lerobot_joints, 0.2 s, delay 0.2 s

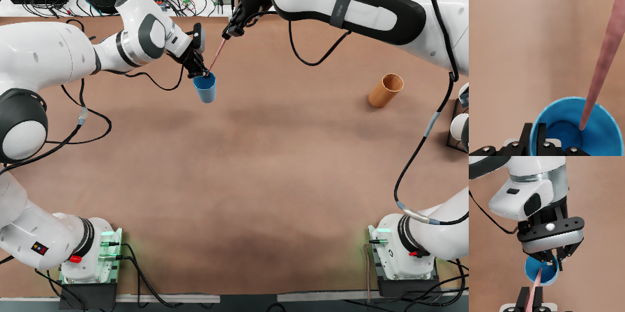R joints 22 17 24 -86 19 125 -41, 502 42 431, 3 55 -84, 98 -19 -9, 8. L joints -31 18 0 -112 -38 138 87, 533 123 210, -3 -49 -87, -100 1 2, 9. Camera -76 22 1048, 34 1 -94, -1 -100 -1
{"right_j1.pos": 21.7, "right_j2.pos": 17.2, "right_j3.pos": 24.1, "right_j4.pos": -86.2, "right_j5.pos": 19.1, "right_j6.pos": 125.5, "right_j7.pos": -41.4, "right_grip.pos": 9, "left_j1.pos": -30.7, "left_j2.pos": 18.0, "left_j3.pos": -0.3, "left_j4.pos": -112.4, "left_j5.pos": -38.4, "left_j6.pos": 138.0, "left_j7.pos": 86.6, "left_grip.pos": 10}

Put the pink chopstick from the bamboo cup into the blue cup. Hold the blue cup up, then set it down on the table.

{"right_j1.pos": 21.5, "right_j2.pos": 16.5, "right_j3.pos": 24.1, "right_j4.pos": -87.0, "right_j5.pos": 19.2, "right_j6.pos": 125.5, "right_j7.pos": -41.5, "right_grip.pos": 0, "left_j1.pos": -30.7, "left_j2.pos": 17.6, "left_j3.pos": -0.4, "left_j4.pos": -112.8, "left_j5.pos": -38.5, "left_j6.pos": 138.1, "left_j7.pos": 86.8, "left_grip.pos": 0}
